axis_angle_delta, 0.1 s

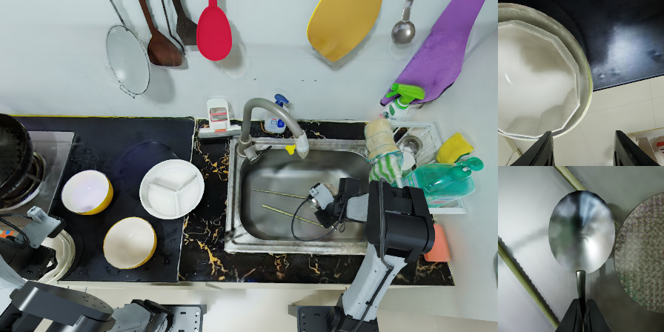R 338 -252 51, 28 18 -94, 62 -78 4, 6. L 131 492 311, 1 7 -100, -29 -96 -7, 41. Camera 63 14 1003, 43 -1 -90, 1 -100 1

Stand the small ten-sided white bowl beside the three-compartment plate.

right position: -0.4 0.0 0.8; rotation: 0.32 -0.94 -0.08 0.2; gripper: 0.0
left position: 0.0 0.0 0.0; gripper: 4.2
